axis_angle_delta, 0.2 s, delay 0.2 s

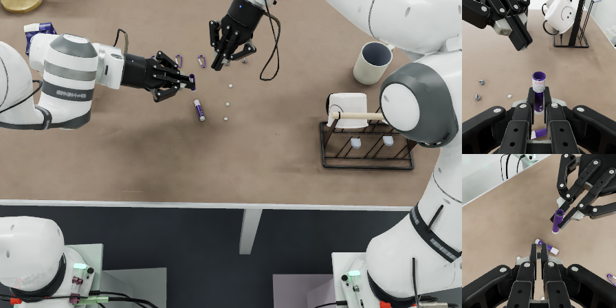R 451 7 167, -56 46 -69, 64 77 -1, 7. L 423 76 132, 6 -91 -41, -100 -7 0, 12. Camera -146 -27 998, 40 0 -91, 2 -100 1

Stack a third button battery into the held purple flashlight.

right position: -1.8 5.0 5.1; rotation: 0.68 0.62 -0.39 3.2; gripper: 0.0
left position: 0.0 0.0 0.0; rotation: 0.09 -0.99 -0.10 0.1; gripper: 0.0
